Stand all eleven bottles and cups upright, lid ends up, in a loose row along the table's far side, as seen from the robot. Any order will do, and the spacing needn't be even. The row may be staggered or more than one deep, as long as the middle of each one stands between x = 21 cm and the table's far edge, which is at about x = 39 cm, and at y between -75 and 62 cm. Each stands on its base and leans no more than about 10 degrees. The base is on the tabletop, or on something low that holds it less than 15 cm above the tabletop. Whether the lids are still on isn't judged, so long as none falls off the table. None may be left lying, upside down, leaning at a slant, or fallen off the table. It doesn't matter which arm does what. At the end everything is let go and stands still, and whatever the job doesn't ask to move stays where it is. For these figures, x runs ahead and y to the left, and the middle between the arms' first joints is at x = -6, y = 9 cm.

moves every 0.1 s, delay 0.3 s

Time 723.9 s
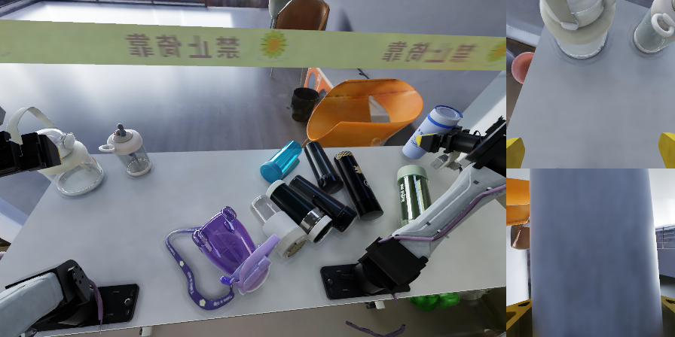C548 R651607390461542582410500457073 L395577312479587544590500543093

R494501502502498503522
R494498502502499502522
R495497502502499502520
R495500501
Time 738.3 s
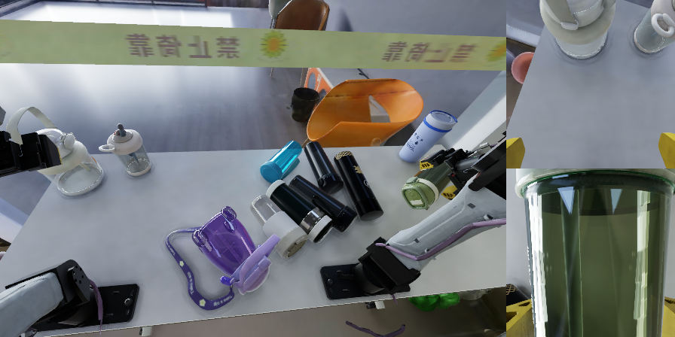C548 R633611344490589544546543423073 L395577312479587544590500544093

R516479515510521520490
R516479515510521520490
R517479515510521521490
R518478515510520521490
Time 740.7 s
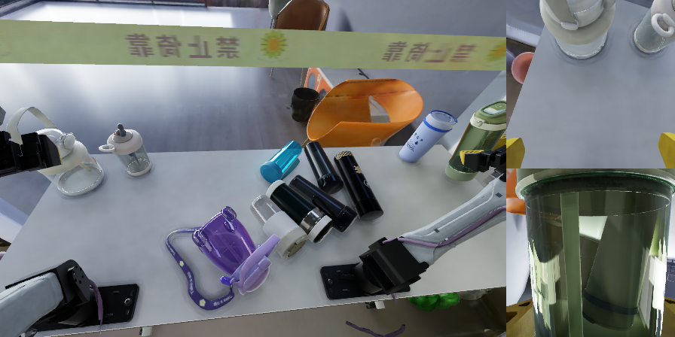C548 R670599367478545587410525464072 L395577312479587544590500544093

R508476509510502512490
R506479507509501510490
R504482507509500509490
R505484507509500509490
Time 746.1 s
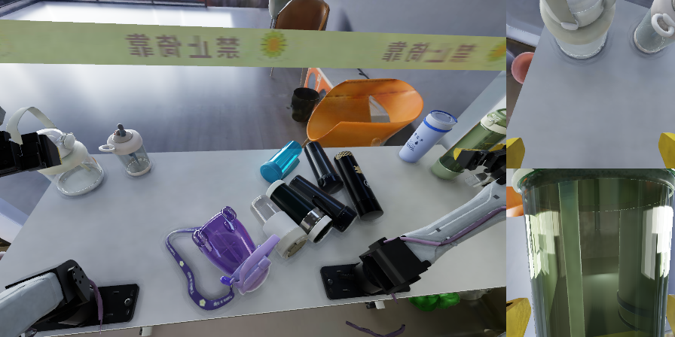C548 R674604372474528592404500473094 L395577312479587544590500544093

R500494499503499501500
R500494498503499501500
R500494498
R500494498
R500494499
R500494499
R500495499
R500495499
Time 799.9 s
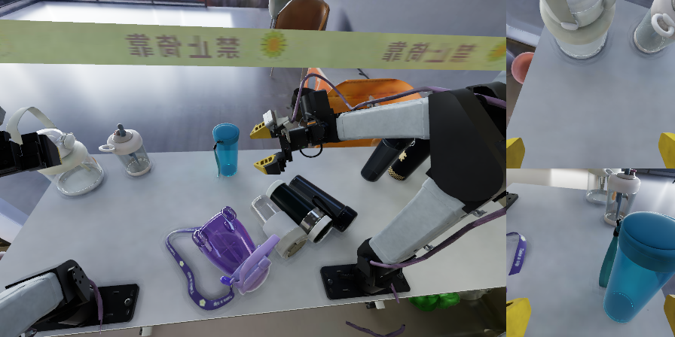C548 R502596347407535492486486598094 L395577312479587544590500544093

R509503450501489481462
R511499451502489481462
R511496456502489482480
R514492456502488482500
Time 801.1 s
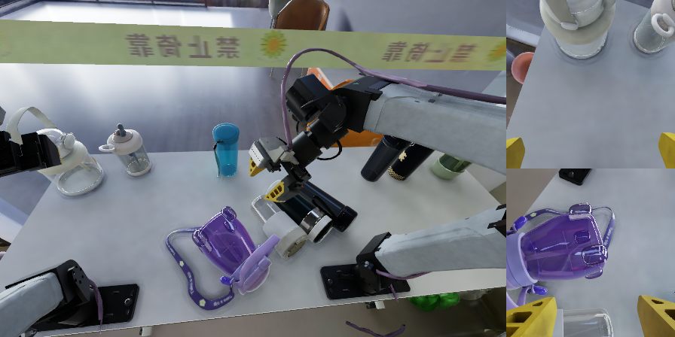C548 R505585312435570472448485584057 L395577312479587544590500544093

R525494472500490486500
R523496477499492488500
R521498479499493489500
R518499480499493490500
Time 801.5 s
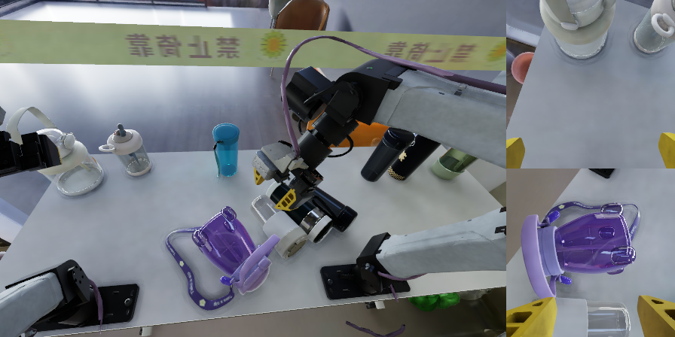C548 R510583304446578468438489578057 L395577312479587544590500544093

R516499480499493491500
R516499481499494491500
R516498482500494492500
R516498482500494492500
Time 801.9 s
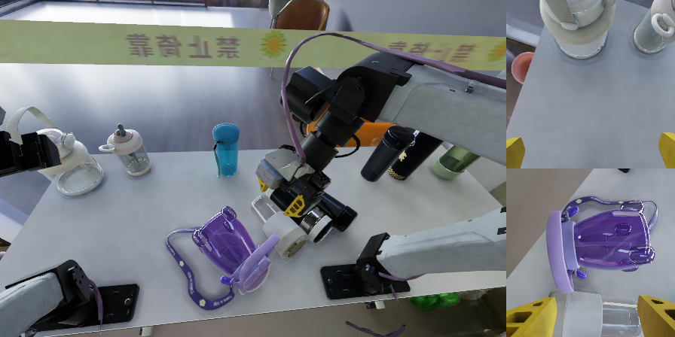C548 R512582301452580465434492575057 L395577312479587544590500544093

R514498485500495493500
R513499488499497493500
R512499491499498494500
R512499491499498494500
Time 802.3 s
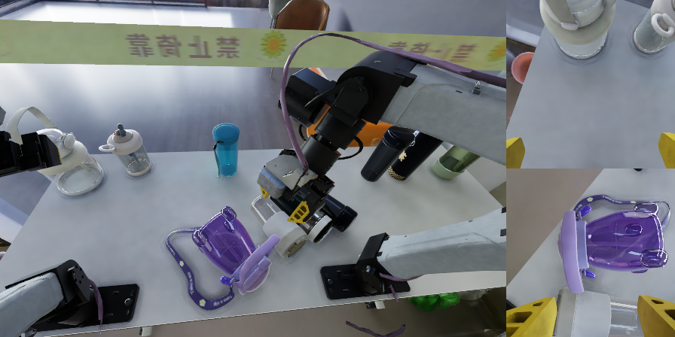C548 R513582298455582465431493572057 L395577312479587544590500544093

R511499491499498495500
R511498491498498495500
R511498491498498495500
R511498492498498495500
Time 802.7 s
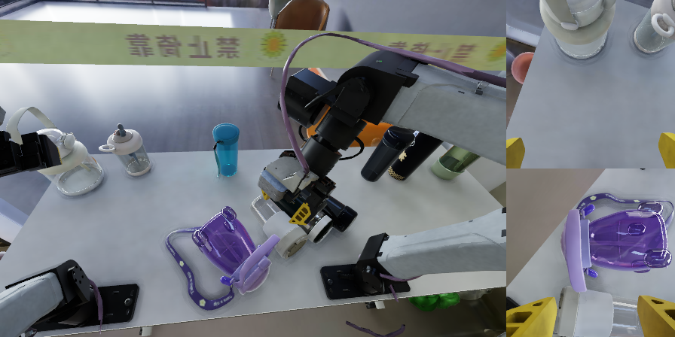C548 R513582298456583465431494572057 L395577312479587544590500544093

R510498492498498495500
R510498492498498495500
R510499492498498495500
R510499492498498495500
R510499492498498495500
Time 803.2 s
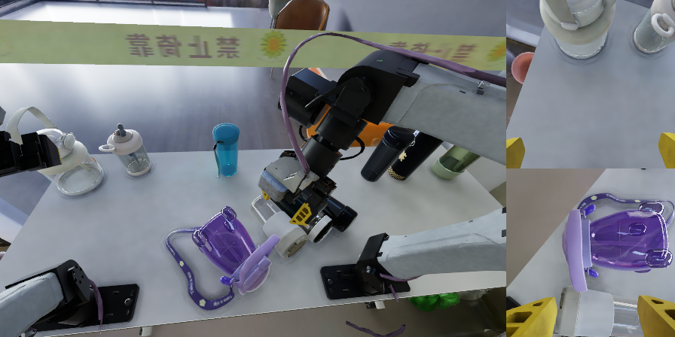C548 R513582298456583465431494572057 L395577312479587544590500544093

R510499492498498495500
R510499492498498495500
R510499492498498495500
R509500493499498496500
R508501494499499496500
R505501496
R504500497
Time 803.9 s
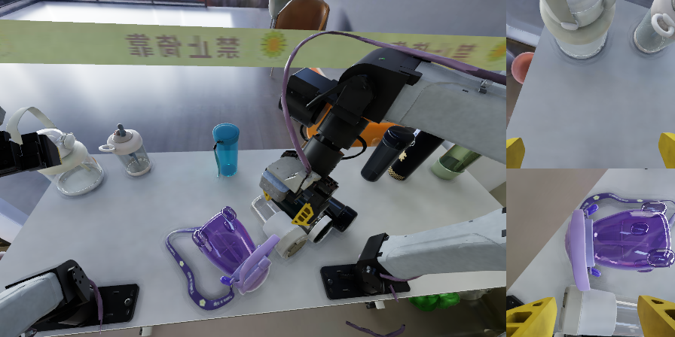C548 R515582297458583464430496572057 L395577312479587544590500544093

R503500498
R503500498
R502500498
R502500498
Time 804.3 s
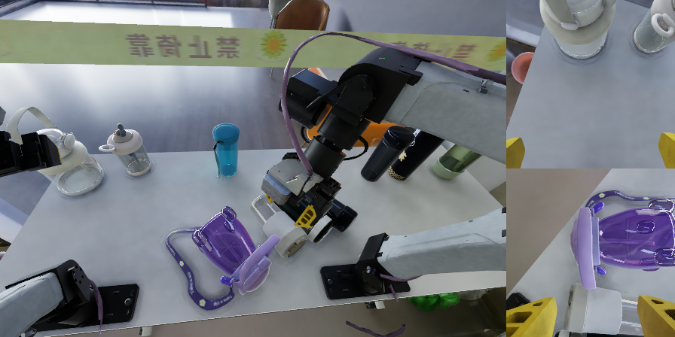C548 R515582296459584463430497571057 L395577312479587544590500544093

R502500498
R502500498
R499514493498499501500
R496527488496498503500
R495533487495498503500
R488532487496499504500
R482525489497500506500
R482522489498501506500
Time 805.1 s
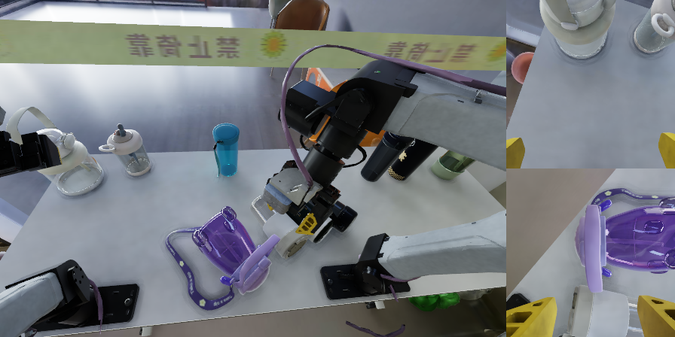C548 R517589293462583460428500569057 L395577312479587544590500544093

R485514494498502505500
R486511496498503504500
R487510496498503504500
R489512494498502503500
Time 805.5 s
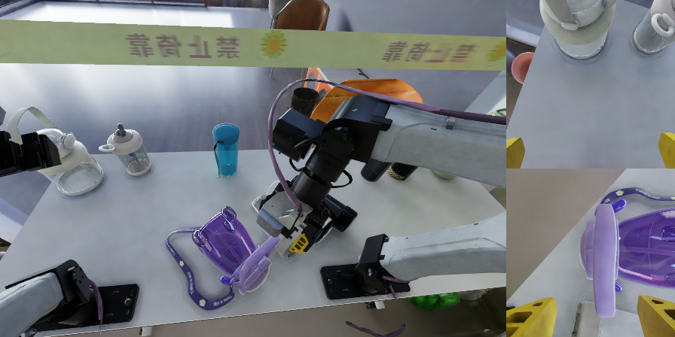C548 R513597289461582459427499568057 L395577312479587544590500544093

R491510494498502502500
R491508496498502502500
R492508496498502502500
R493510496498502501500
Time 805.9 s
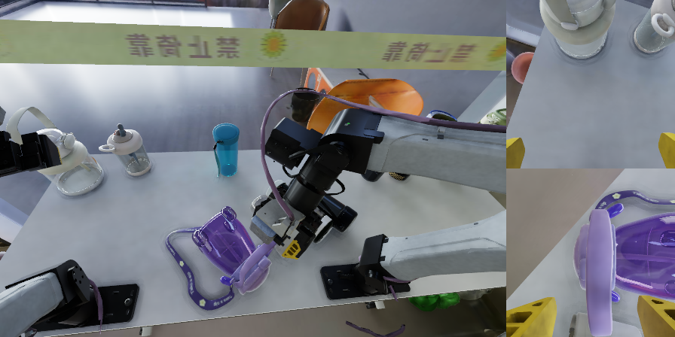C548 R511599288460582459427498568057 L395577312479587544590500544093

R494510496
R494509496
R496508498498502501460
R497507498498501500460
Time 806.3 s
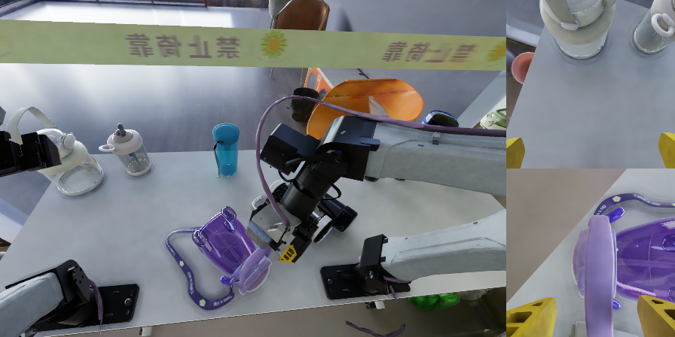C548 R509601287459581459427498569057 L395577312479587544590500544093

R498505499498501500462
R498504499498501500482
R498504499498501500483
R498505499498501500483
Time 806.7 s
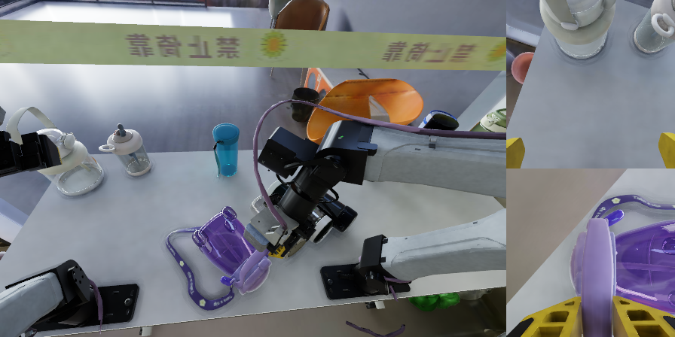C548 R509602286458581459428498569018 L395577312479587544590500544093

R498505499498501500483
R498505499
R498504499
R498505499
R498504499
R498504499
R499505499
R499504499
R499505499
R499504499
R499504499
R499504499
R499504499
R499505499
R499504499
R500504499
R500504499
R500504499
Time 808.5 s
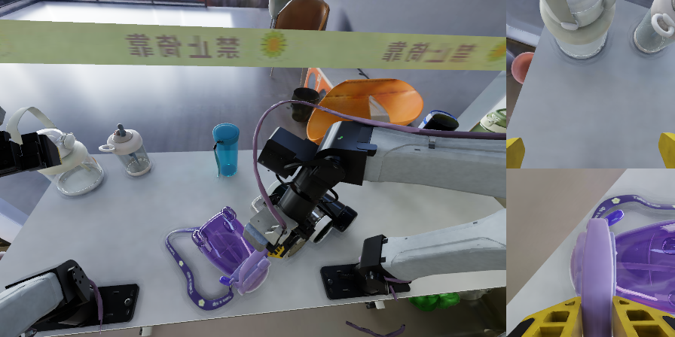C548 R509602286458581459428498569018 L395577312479587544590500544093

R498482500499500502490
R496460501499499504490
R484451507499506508490
R471448514499513513490
R464460518497518515490
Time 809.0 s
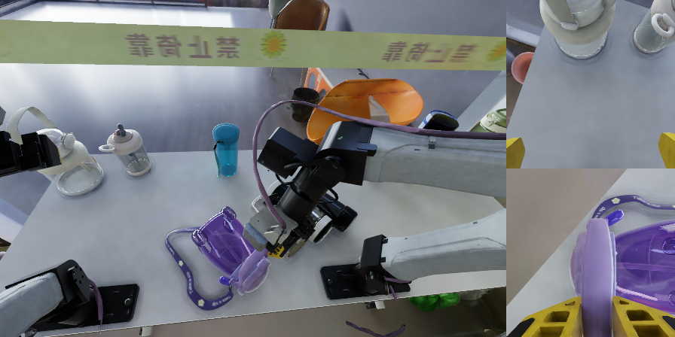C548 R509598286459581458429500570018 L395577312479587544590500544093

R461466521495522515490
R457466524495523517490
R454464527495524520490
R454463528494524521490
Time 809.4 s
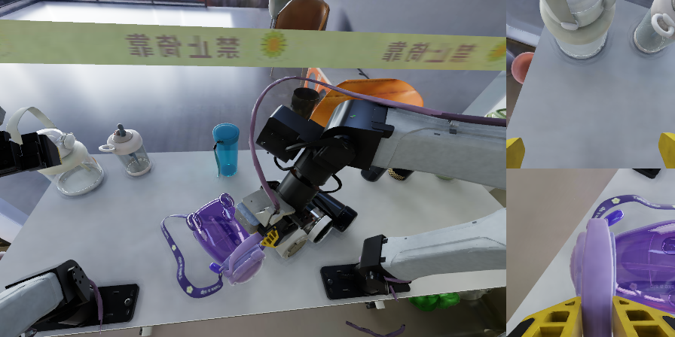C548 R504592289451579463440500580018 L395577312479587544590500544093

R455464528494524521490
R457465527493523521490
R458464527492522522490
R458463528492522522490
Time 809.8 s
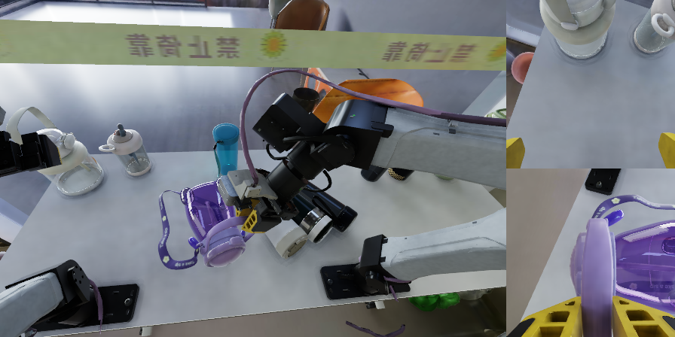C548 R493588296435570472464504593018 L395577312479587544590500544093

R459462529492522523490
R460462529492522523490
R461463530492522523490
R462463529492522523490
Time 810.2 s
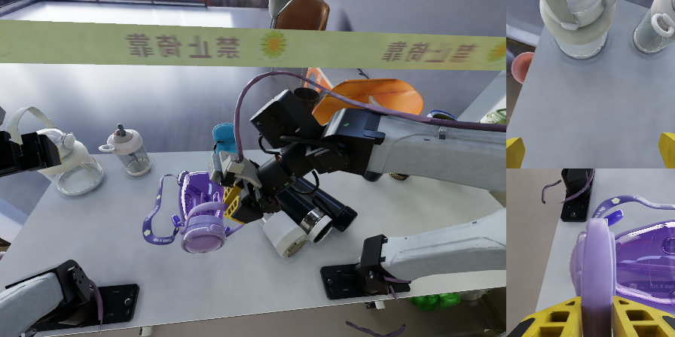C548 R487586299425562477482514597018 L395577312479587544590500544093

R462462529492522524490
R463461529492522525490
R463459528492522525490
R464458528493522526490
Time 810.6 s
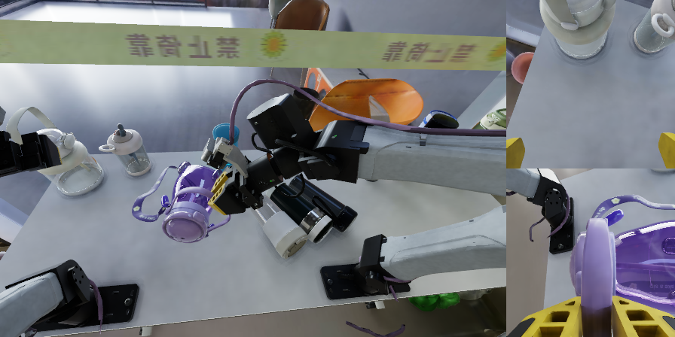C548 R480586305417554486503528596018 L395577312479587544590500544093

R465457529493523526490
R467456531494523527490
R468454532494524528490
R470452533495524529490
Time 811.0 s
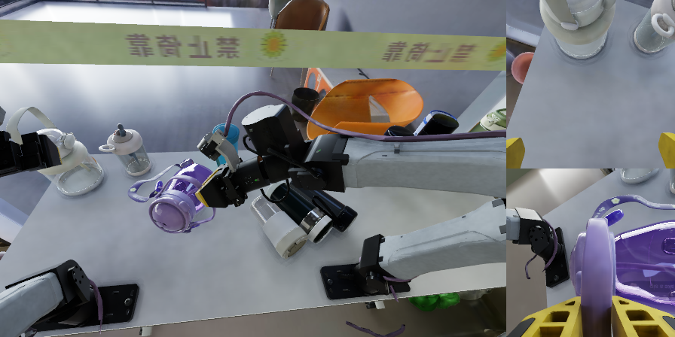C548 R472587311411545499522545587018 L395577312479587544590500544093

R471450534495525529490
R473448535495525530490
R475447535496526531490
R478446536496526532490
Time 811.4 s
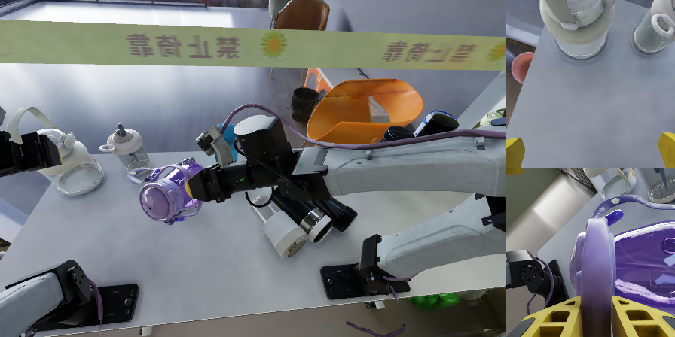C548 R466588317408538513534559573018 L395577312479587544590500544093

R481445536497526532490
R483444536497526533490
R485443535497526533490
R487442535497526534490
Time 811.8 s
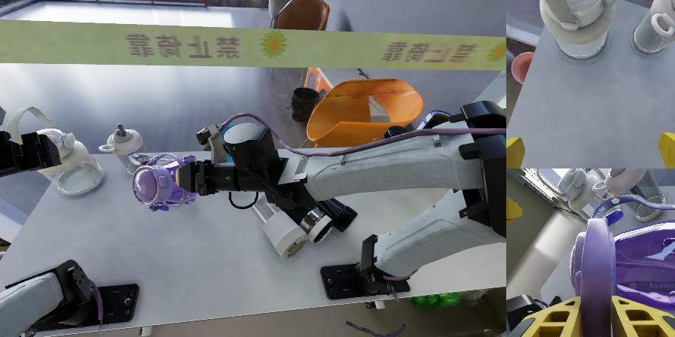C548 R461589323409530528541569560018 L395577312479587544590500544093

R489441534497526535490
R491442534497526535490
R493442533497525536490
R496443532497525537490
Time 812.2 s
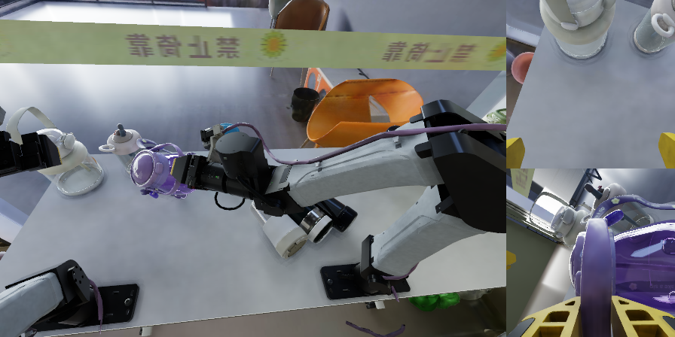C548 R458589330414521547542580542018 L395577312479587544590500544093

R498444530497525537490
R500446527497525538490
R502448526497524538490
R505450524497524539490
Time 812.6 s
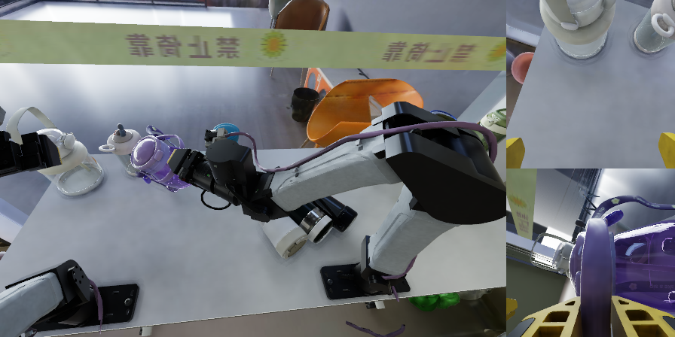C548 R456589337423513563536589527018 L395577312479587544590500544093

R507453523497523539490
R509456521497523539490
R510458518498521538490
R510458514500518535490
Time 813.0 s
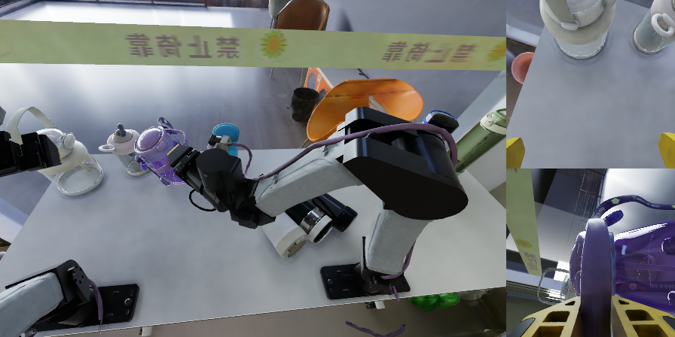C548 R455591341434506575526595515018 L395577312479587544590500544093

R509459511501515531490
R508460509502512528490
R507463508502510526490
R506466507502509524490
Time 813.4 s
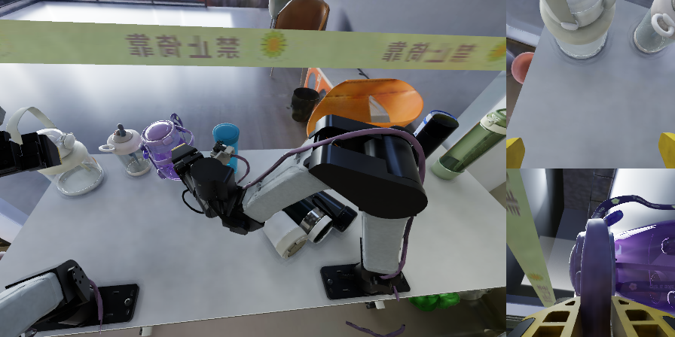C548 R457592345446500584512599508018 L395577312479587544590500544093

R505469506502509523490
R504469504503508522490
R503466503503506520490
R503464503504505519490
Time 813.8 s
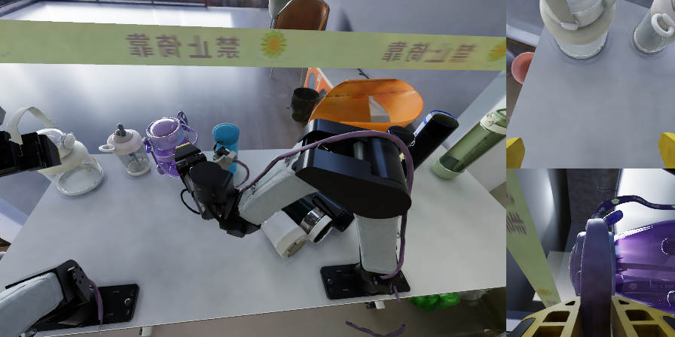C548 R458593346451497587505600506018 L395577312479587544590500544093

R503463503504504518490
R502463503504503517490
R502464503504503516490
R501465502504503516490
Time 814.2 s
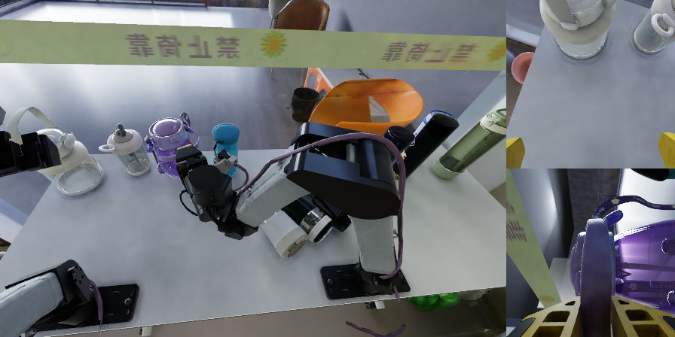C548 R459593346454496589501600505018 L395577312479587544590500544093

R501465502504503516490
R501465502504503516490
R501465503504503516490
R501465502504503516490
R502468502504502515490
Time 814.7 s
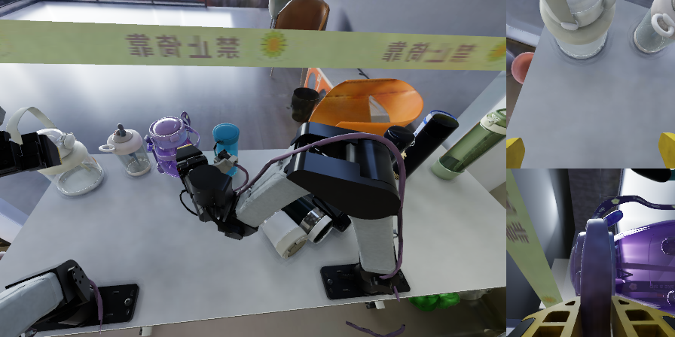C548 R459593347454496589500600505018 L395577312479587544590500544093

R502472501504502513490
R502474501503502512490
R502475501503502512490
R502475501503502511490
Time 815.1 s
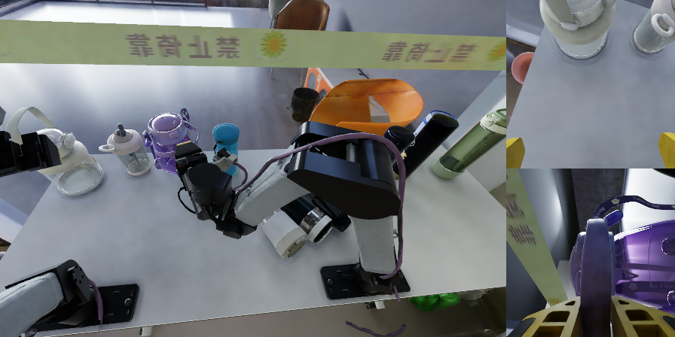C548 R458591347455493589497600506018 L395577312479587544590500544093

R502475501503501511490
R502475501503501511490
R501475501503501511490
R502475501503502511490
R502475501503502511490
R502475501503502511490
R502475501503501511490
R501475501503501511490
R501476500503501511490
R501478500503501510490
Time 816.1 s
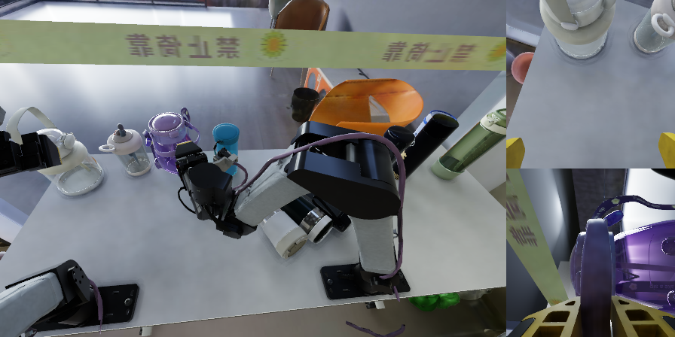C548 R459590347456493590496600506018 L395577312479587544590500544093

R502479500503501510490
R501480500503501509490
R501480500503501509490
R501481500502501508490
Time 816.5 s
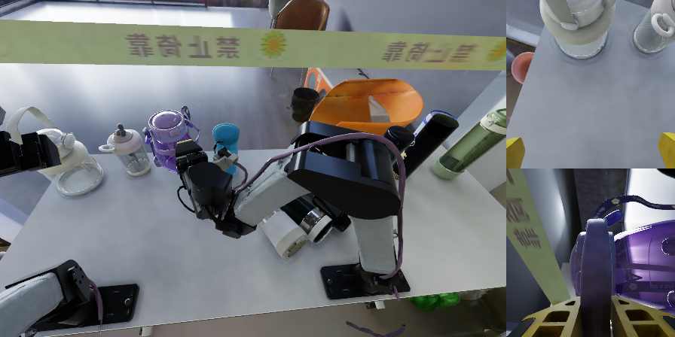C548 R459589347457492590495600507018 L395577312479587544590500544093

R501481500502501508490
R501482500502500508490
R500482500502500508490
R500482500503500508490
R501490501503501508490
R501499501503502507490
R500504501503502507490
R501506501502502506490
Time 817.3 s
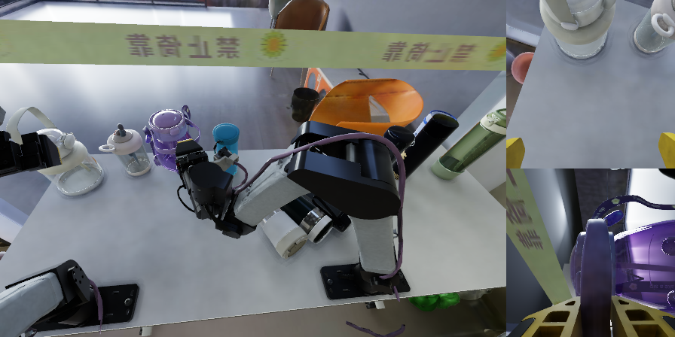C548 R459589347457491590494600507018 L395577312479587544590500544093

R501500500503501507490
R501494500503501508490
R501498500503501505490
R501505500502501502490
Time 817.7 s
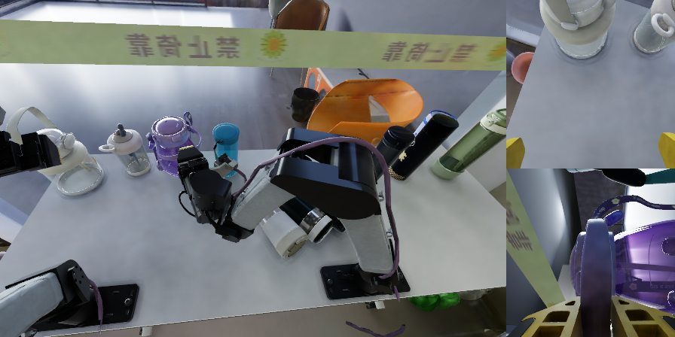C548 R459596348458492590495600506018 L395577312479587544590500544093

R501502500502501501540
R502498500502501502540
R501500500501501500540
R501505501500501498521
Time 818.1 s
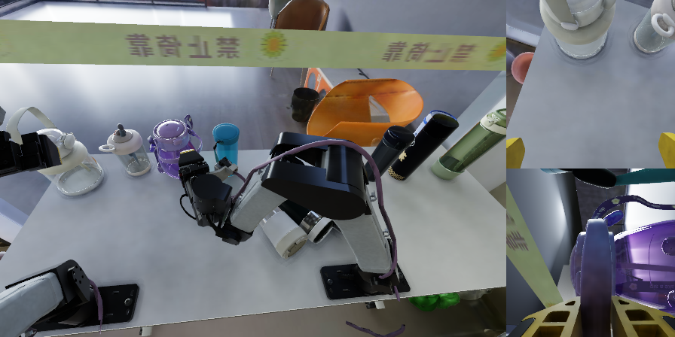C548 R459597348458490590492599508041 L395577312479587544590500544093

R501507501500501496515
R501508501500501496506
R501508501500501496500
R501508501500501496500
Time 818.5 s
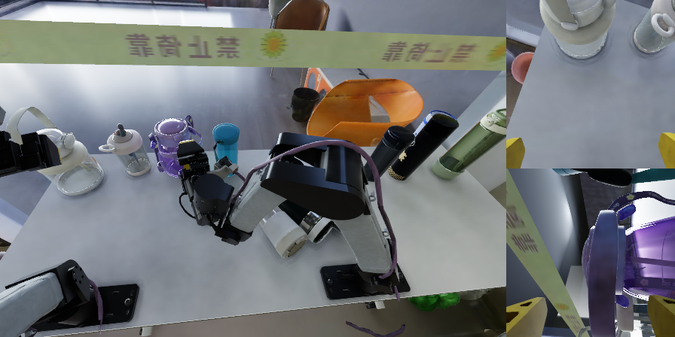C548 R459596348459488590489599508076 L395577312479587544590500544093

R501509501500501496500
R507516489499501493500
R513523477499501490500
R513523477498501490500
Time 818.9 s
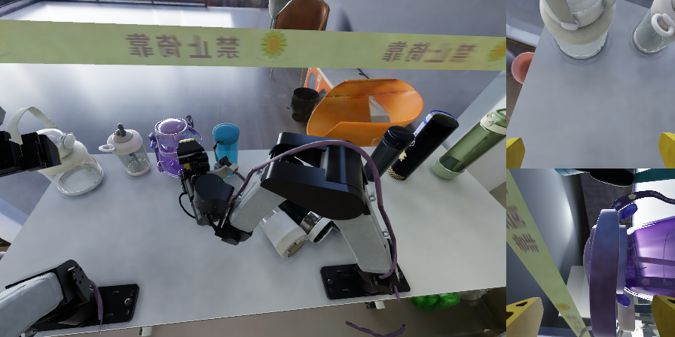C548 R459595347459487590488599509076 L395577312479587544590500544093

R515515475499500486500
R516503477500500484500
R516499481501499478500
R511498486501497474500
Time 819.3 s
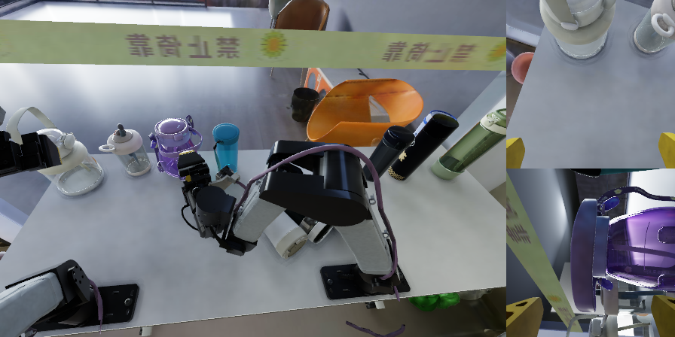C548 R461601339456493589496600507076 L395577312479587544590500544093

R510505493500496470500
R510514495500495466500
R512520493499494463500
R513524492499493462500
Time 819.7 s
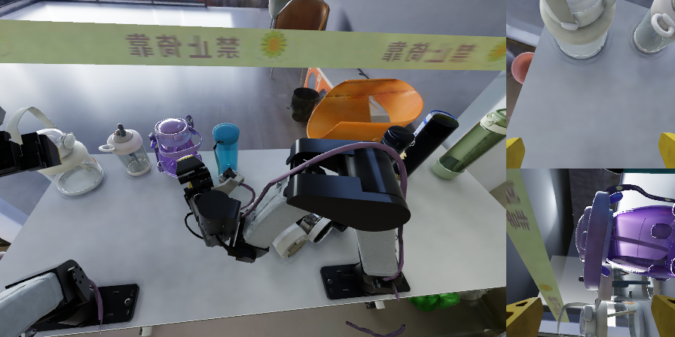C548 R464596335452499588512599507076 L395577312479587544590500544093

R517525491498492462500
R520526490498492462500
R524527488498491462500
R526527487498491463500
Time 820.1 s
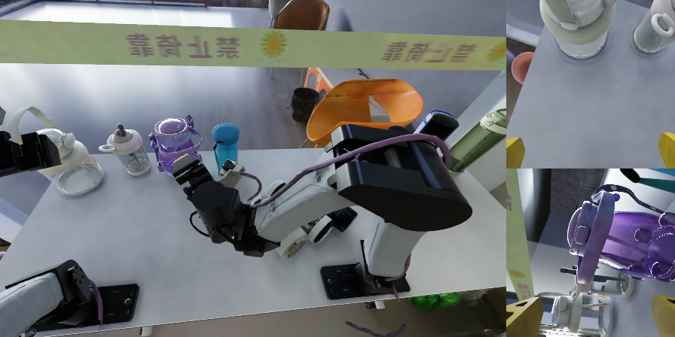C548 R465597333449512585534594508076 L395577312479587544590500544093

R529528484497491463500
R531527483497490463500
R534526481498490463500
R535523481498490464500
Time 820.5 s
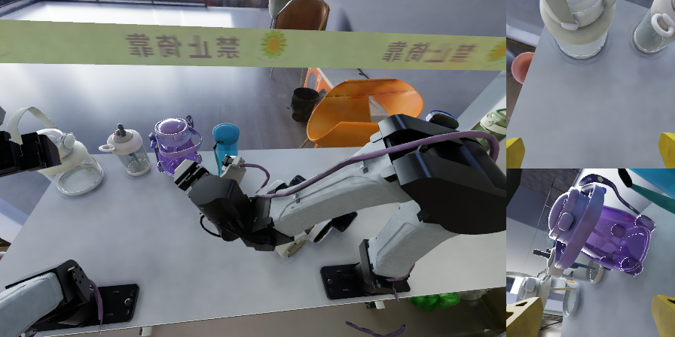C548 R470599329448530580560579510076 L395577312479587544590500544093

R537522479498490464500
R537520479498489464500
R537515478498489466500
R538511479498489467500
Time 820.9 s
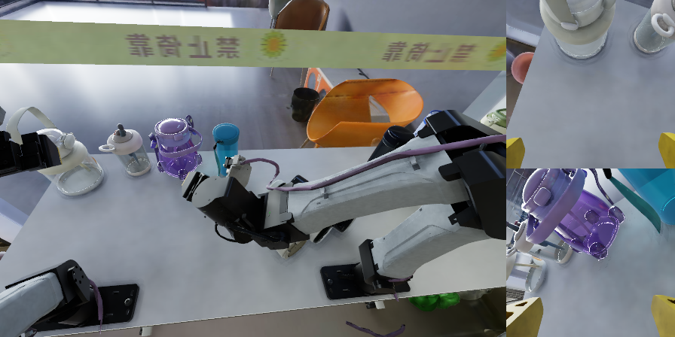C548 R477603324450545574577562514076 L395577312479587544590500544093

R539509478499489467518
R541509478499489467518
R542509477498489467510
R544508477498489467500
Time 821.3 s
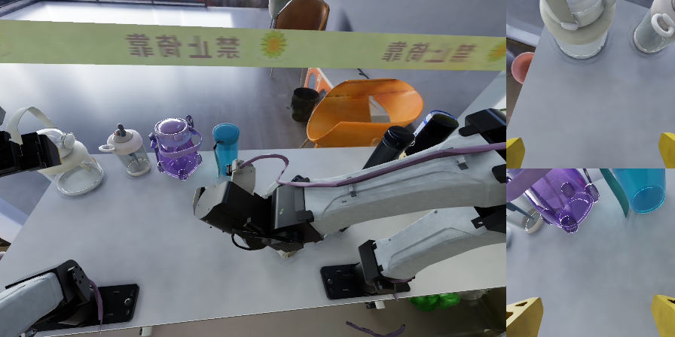C548 R484605317456559568589540522085 L395577312479587544590500544093

R545506478498489467500
R546505478498489467500
R548503479497489467500
R550501479497490467500
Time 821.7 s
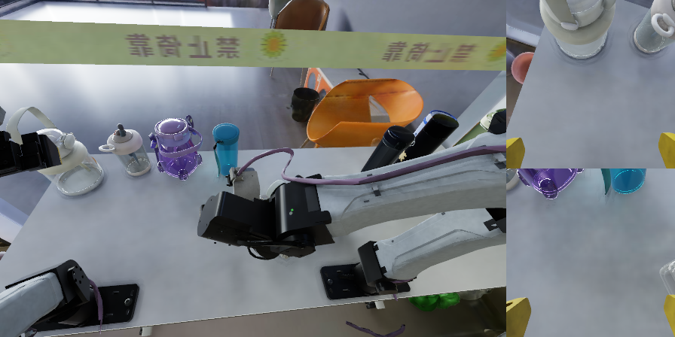C548 R493606308467573560593515533094 L395577312479587544590500544093

R552499481498490467500
R551498483498491468500
R544499489499494473500
R541498493500495475500
